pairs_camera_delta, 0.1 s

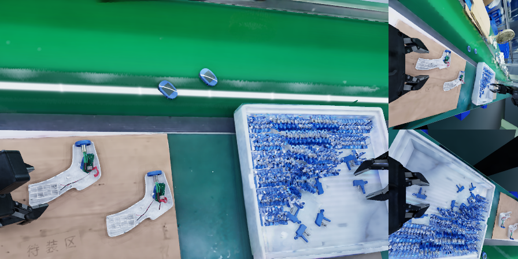R 393 124 990, -68 43 59, -41 -89 17, 51. L -276 103 738, 39 0 92, 41 89 -18, 61. Camera 856, 32 -32 -89

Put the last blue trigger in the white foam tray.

R: position x=+2 y=+0 z=+0 rotation rx=-0.1 ry=+0.2 rz=-0.1 grip=+1 | L: position x=+0 y=+0 z=+0 rotation rx=+0.0 ry=-0.1 rz=-0.1 grip=+1
